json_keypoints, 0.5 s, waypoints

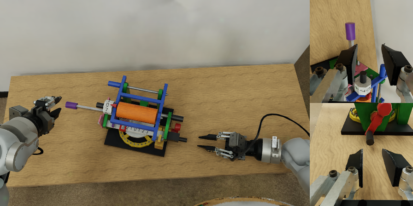R 408 -127 254, 25 93 -27, 97 -26 2, 30. L 497 300 423, 67 -18 -72, 69 -18 70, 36. Camera 129 45 1214, 41 -3 -91, -6 -100 0
{"right": {"points": [377.7, -238.8, 285.8, 384.0, -120.7, 253.3, 432.5, -133.8, 254.2]}, "left": {"points": [416.6, 321.1, 509.5, 516.9, 294.5, 443.0, 478.0, 304.7, 403.9]}}

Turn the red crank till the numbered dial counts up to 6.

{"right": {"points": [388.6, -192.9, 275.9, 394.8, -74.9, 243.3, 444.0, -88.1, 244.3]}, "left": {"points": [416.5, 321.0, 510.6, 517.0, 294.2, 444.4, 478.2, 304.4, 405.2]}}
